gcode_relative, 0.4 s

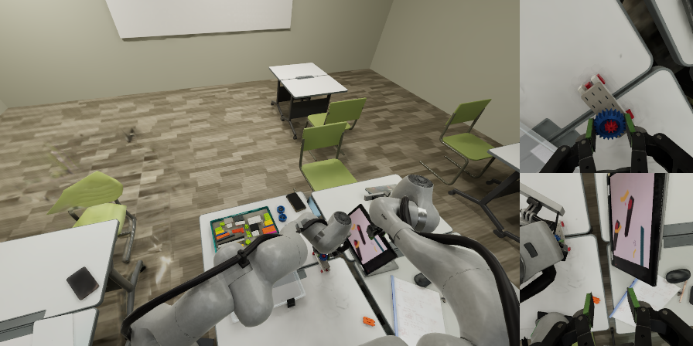R 431 -461 310, 0 0 -100, 34 -94 0, 50. L 434 -292 76, 0 0 -100, -18 -98 0, 44. Camera -55 5 1137, 70 4 -71, 7 -100 1

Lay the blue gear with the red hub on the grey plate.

T2 G91 G1 X0.6 Y-0.6 Z-9.3 A0.0 B0.0 C0.0 S3.6
